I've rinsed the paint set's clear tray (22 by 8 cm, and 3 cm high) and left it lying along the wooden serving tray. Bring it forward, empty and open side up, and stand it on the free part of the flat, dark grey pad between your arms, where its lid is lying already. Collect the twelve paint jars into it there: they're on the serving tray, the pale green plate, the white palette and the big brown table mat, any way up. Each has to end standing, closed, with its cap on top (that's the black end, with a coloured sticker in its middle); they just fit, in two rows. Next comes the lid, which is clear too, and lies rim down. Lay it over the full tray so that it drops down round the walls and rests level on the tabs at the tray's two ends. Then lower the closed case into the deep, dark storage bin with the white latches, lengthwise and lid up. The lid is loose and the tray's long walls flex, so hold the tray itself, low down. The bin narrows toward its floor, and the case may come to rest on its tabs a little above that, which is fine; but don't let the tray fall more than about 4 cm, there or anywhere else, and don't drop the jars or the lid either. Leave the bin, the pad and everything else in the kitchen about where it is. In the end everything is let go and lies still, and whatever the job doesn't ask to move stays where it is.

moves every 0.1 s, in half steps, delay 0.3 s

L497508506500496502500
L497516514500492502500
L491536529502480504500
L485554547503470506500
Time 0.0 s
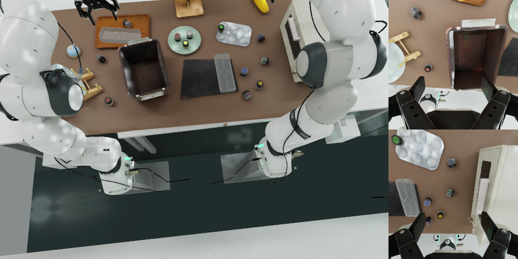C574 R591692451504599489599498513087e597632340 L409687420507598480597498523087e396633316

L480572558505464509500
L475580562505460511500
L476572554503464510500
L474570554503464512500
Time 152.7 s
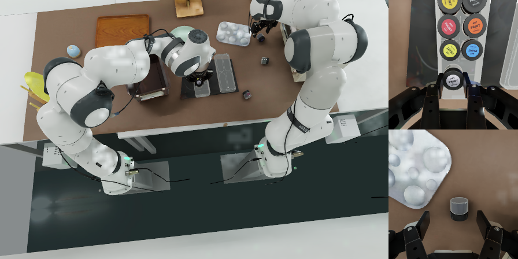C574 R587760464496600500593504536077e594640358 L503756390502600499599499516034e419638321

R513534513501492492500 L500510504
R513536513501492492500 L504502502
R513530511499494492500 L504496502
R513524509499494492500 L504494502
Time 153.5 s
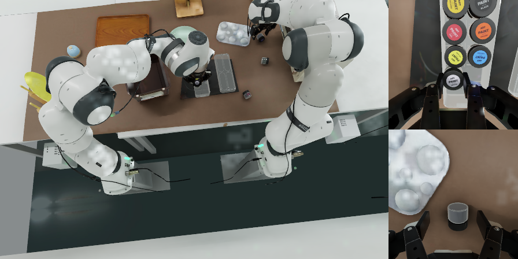C574 R587764464497600500593503537077e593642360 L501759391499600500599501515034e420639323

R511514511501494494500
R507512511500496496500
R503506508
R501502506
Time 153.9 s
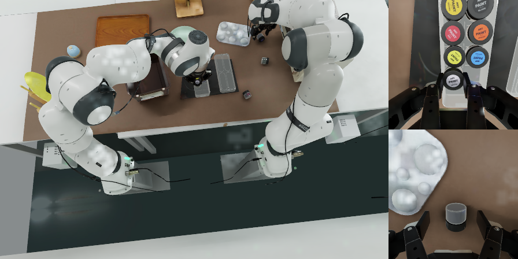C574 R588765465499600500592501539077e593642361 L501759392499600500599501515034e420639323

hold
R500496498
R500496496
R500496496
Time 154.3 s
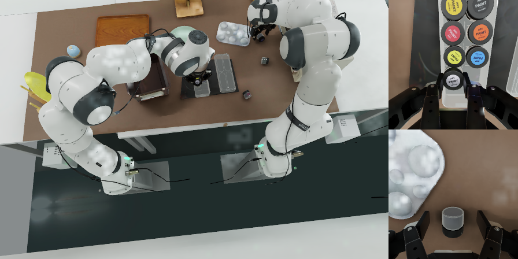C574 R589767466500600500592500540077e592644362 L501759392499600500599501515034e420639323

R500496496
R500496496
R500496496
R500496496
R500496496
R500496496
R500496496
R500496496
R500496496
R500496496
R498498496
R498498496500500500460 L500500500500500500514
R499498494498500500460 L500500500500500500512
R499500494498500500460 L500500500500500500512
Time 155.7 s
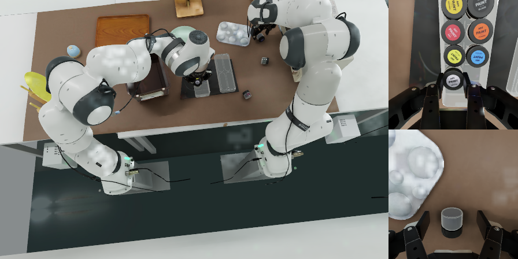C574 R589767467500600500592500540077e592644362 L501759391499600500599501515034e420639323

R498500496500500500460 L500500500500500500507
R498500498500500500460 L500492500500500498500
R498502498500500500467 L498482500
R498502498500500500467 L496454500501500490500
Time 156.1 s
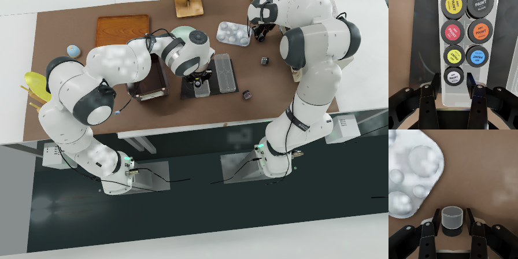C574 R589766466500600500592500540038e592643362 L501758391499600500599501515046e420639323

R498502498500500500467 L490428499502500482500
R498494498 L480404496503500472511
R498488498 L471390491504500464511
R498484498 L461394488506500462510
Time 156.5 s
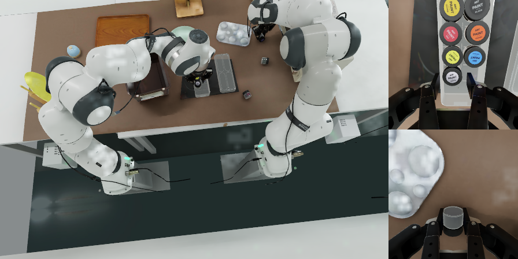C574 R589766466500600500592500540033e592643362 L502756392500600501599500515046e419638322

R495462493500504502490 L449386485509498457500
R491444489500510504490 L442378482509498449500
R474426477497522508490 L433368485512498443500
R459414468497532512490 L423364488514496441500
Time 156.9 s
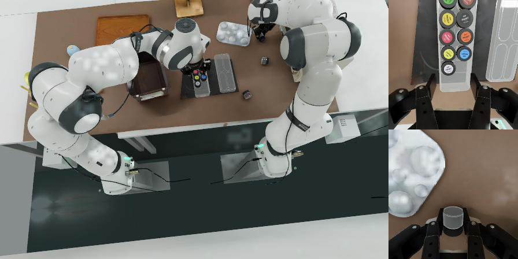C574 R589765466500600500592500540033e593643361 L502741394514599502598485516056e412634313

R444422456496538516490 L425374488514496445500
R433436449496542518490 L433388487513496451500
R433454447496540518490 L447408486512496457500
R430464442494542517490 L469430489510496459500
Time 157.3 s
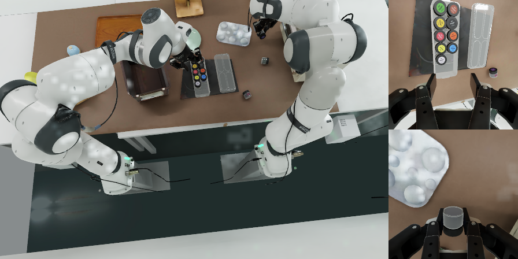C574 R587755463498600498595503532033e593640356 L496722394539592505590460516056e401630299

R424468440492544519490 L487446491508498461500
R431472447492540517490 L494464495507498467500
R429470446492540517490 L506486501507498473500
R425470444490542517490 L514500503506496477500
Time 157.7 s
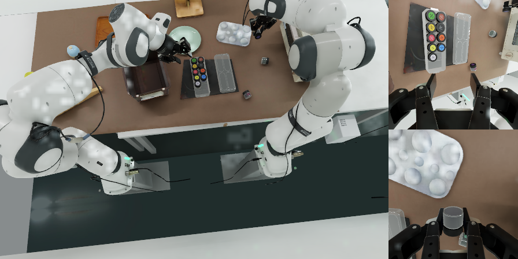C574 R578747456490599497598510515033e594635348 L489707394557582509580443515056e392630288

R431472449490540517490 L516508502506496481500
R429472444490540517490 L514514503505496486500
R426470442488542517490 L511518507505496490500
R433472447490540517490 L507518511505496490500
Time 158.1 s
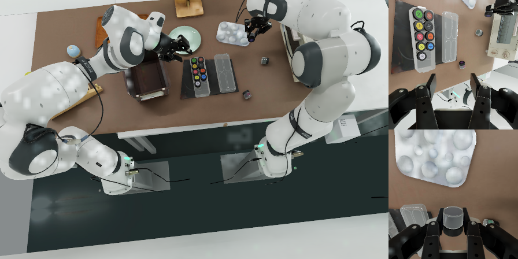C574 R569744448483598495598517496033e595633342 L491704393565575510574434514056e389630287

R429470444488540517490 L503514510505496492500
R426470442486542519490 L499510510505496492500
R431472449488538517490 L497506510505496492500
R429472446486540517490 L495504508505496492500
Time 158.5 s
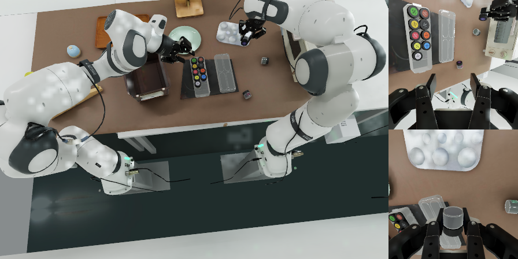C574 R559740440476597494595522478033e596631336 L493705393567573510572432514056e390630288

R425470444484542516490 L495502508505496492500
R431472451484538516490 L495504506505498494500
R429470446484540516490 L496504502
R425468444482542516490
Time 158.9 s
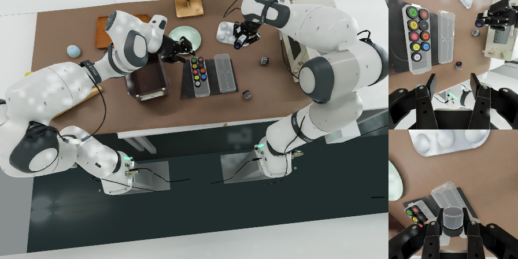C574 R551737433469595493589526463033e596630331 L494706394568573511572432514056e390630288

R433470451484538514490
R429468448482538516490 L498496498
R425466448480540516490 L498496498
R433468453482538516490 L498496498
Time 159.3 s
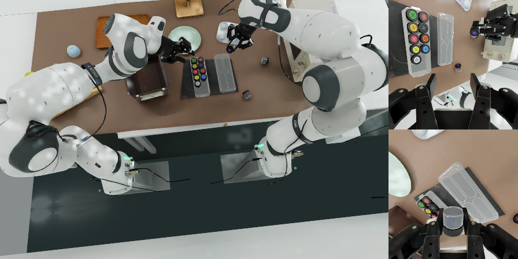C574 R541734424462592491578527444033e597629325 L493707395569571513570430514056e390630289

R429468450480538516490 L498496498
R425466450480540516490 L498496496
R432468457482536514490 L498496496
R428464454480538514490 L498496498
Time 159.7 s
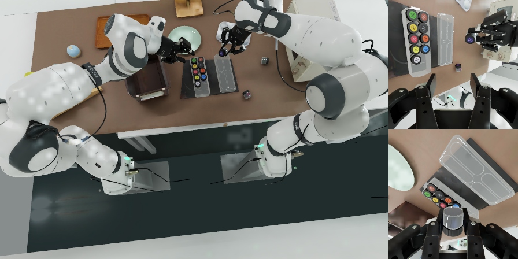C574 R531731416455589489567525430033e598629320 L493707395569571513570430514056e390630289

R424462456478540516490 L498498498
R432464461480536516490
R430462461478538516490
R426460460476538516490
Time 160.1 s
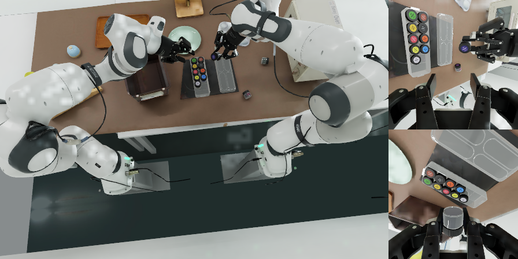C574 R522727408449585487554520418033e599628315 L493706395569571513570430513056e390630288

R431462467478536514490
R431456469481534512490
R434454473481532512490
R438452477483530512490
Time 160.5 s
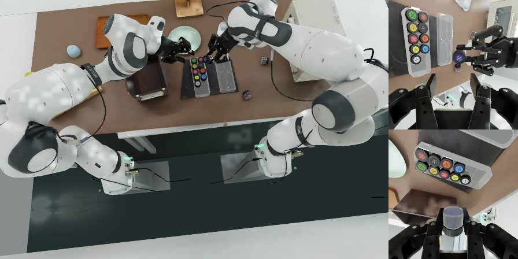C574 R512723401442580485540513409033e600629311 L493707394569571513570430513056e389630288

R451460487487524511490
R459464492489520509490
R462466496491518509490
R462464500493516509490
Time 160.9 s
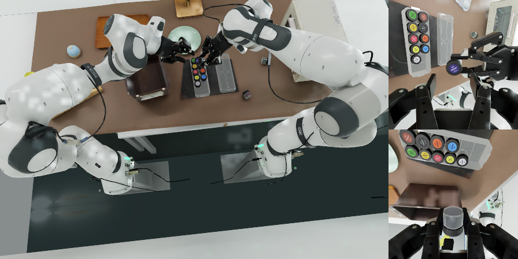C574 R504719396438577485529505405033e601629309 L493707394569571513570430513056e389630288

R464464502493514507490
R466464502493514507490
R467466505495512508490
R467466507495512508490
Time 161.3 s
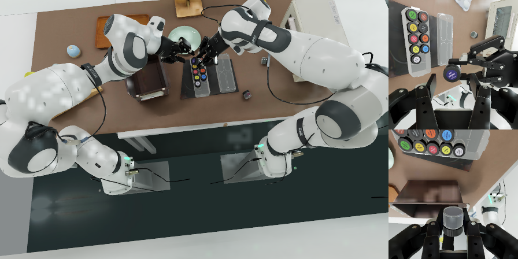C574 R500716394436576485525502403033e601629308 L493707394569571513570430513056e389630288

R467464509497510508490
R467464509497510508490
R471466509497510508490
R475472509497510508490
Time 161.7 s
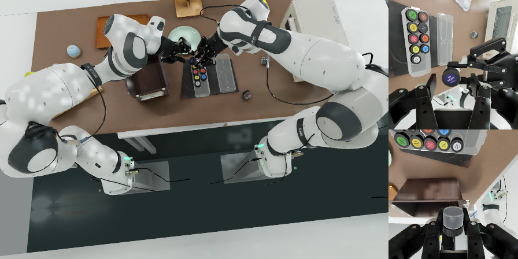C574 R498715393436575485523500403033e601629307 L493707394569571513570430513056e389630288

R477474512497510508490
R479476512497508508490
R479476512497508508490
R479476512497508506490
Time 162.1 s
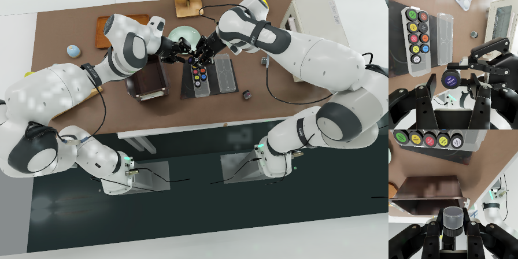C574 R497713392436575485523500403033e601629307 L493707394569571513570430513056e389630288

R483480510499508506490
R489488507500504504490
R496496504
hold
